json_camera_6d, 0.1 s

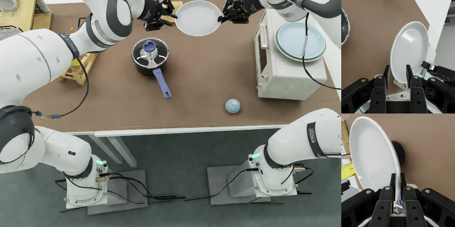R 197 -365 922, -65 15 75, 73 41 55, 10. L 3 -347 882, 67 -3 75, 59 -59 -55, 32. Camera 988, -2 -41 -91
{"right": {"position": [0.197, -0.365, 0.922], "rotation": [0.227, -0.899, 0.376, 0.730, 0.412, 0.546], "gripper": 0.010}, "left": {"position": [0.003, -0.347, 0.882], "rotation": [-0.459, -0.804, 0.378, 0.588, -0.594, -0.548], "gripper": 0.032}}

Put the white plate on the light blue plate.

{"right": {"position": [0.230, -0.356, 0.913], "rotation": [0.259, -0.892, 0.371, 0.725, 0.433, 0.536], "gripper": 0.000}, "left": {"position": [-0.086, -0.341, 0.849], "rotation": [-0.466, -0.803, 0.371, 0.595, -0.595, -0.540], "gripper": 0.032}}
